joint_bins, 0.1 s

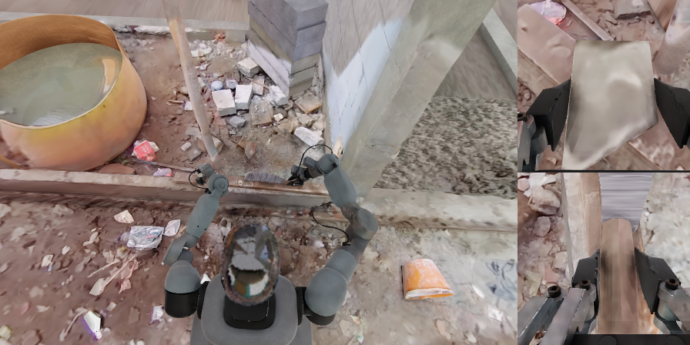R joints 9 57 -43 48 22 -12 -70, 632 -153 357, 6 57 -82, 99 -15 -2, 28. L joints 29 -71 -6 -87 -75 31 -82, 639 321 380, 54 44 -72, 63 -78 -2, 63. Camera -84 -22 1681, 50 2 -86, 6 -100 1

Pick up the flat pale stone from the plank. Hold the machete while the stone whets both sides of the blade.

128 120 125 141 136 116 136 0 127 133 135 122 120 130 127 61
